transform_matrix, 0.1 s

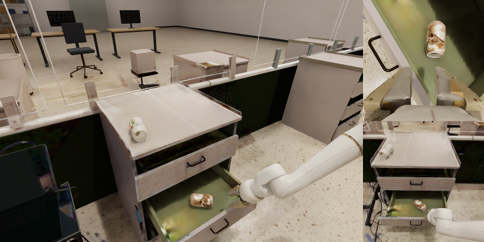R 494 -47 467, 54 28 -79, 77 -54 33, 33. Camera 129 490 1244, 71 -49 -50, -57 -82 0
matrix: 0.334 0.771 0.542 0.494 0.791 -0.542 0.284 -0.047 0.513 0.334 -0.791 0.467; gripper: 0.033

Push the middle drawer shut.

matrix: 0.302 0.775 0.555 0.472 0.826 -0.504 0.254 -0.050 0.477 0.382 -0.792 0.467; gripper: 0.032
